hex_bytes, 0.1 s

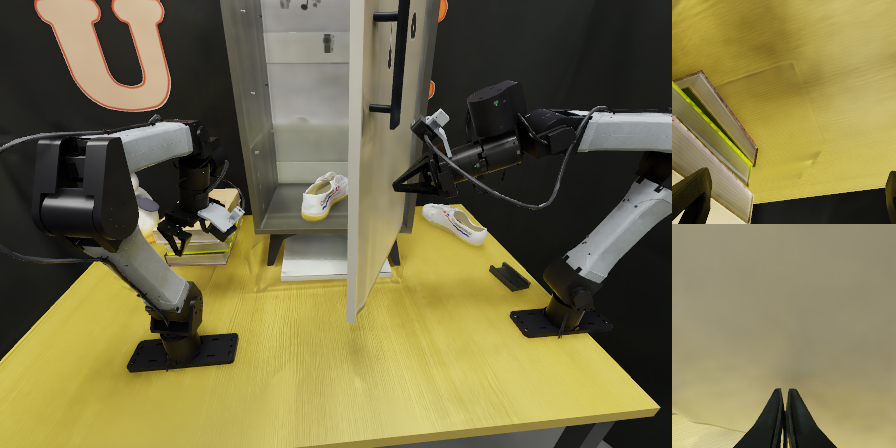R 117 231 554, -89 42 18, 19 -2 98, 4. L -325 393 633, -25 97 8, -27 1 -96, 96. Camera 550, 0 49 87, 100 1 0

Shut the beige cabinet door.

8448198A57717FE839F5079680C8017E081177102B
